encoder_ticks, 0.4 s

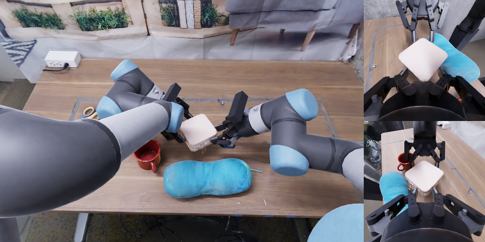R joints -192 -82 126 -141 -52 -78, 511 -65 141, 22 58 -79, 93 -36 0, 42. L joints -198 -61 102 -127 -136 95, 546 30 108, -26 -67 -70, -93 36 1, 85. Camera 91 47 795, 58 0 -81, 1 -100 0
-133,1113,3483,445,1453,1156,42,-201,1353,3214,598,503,3124,85

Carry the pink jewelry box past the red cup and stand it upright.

-82,1118,3490,388,1438,1232,42,-168,1338,3214,653,507,3191,85
